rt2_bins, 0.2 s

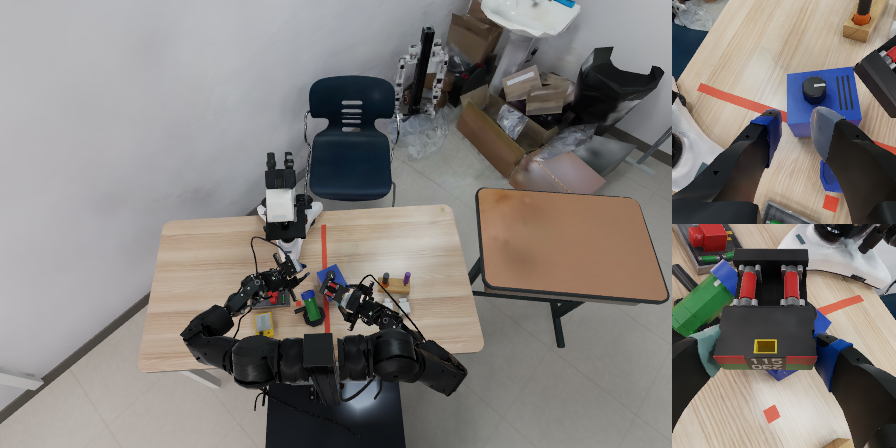R 257 -53 171, 60 67 -43, 79 -47 38, 54. L 336 62 202, 45 -75 -49, -89 -40 -20, 19. Camera -182 -38 1380, 51 0 -86, -4 -100 -2

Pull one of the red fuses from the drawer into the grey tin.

0 137 135 132 116 120 152 223 123 135 135 139 110 126 208
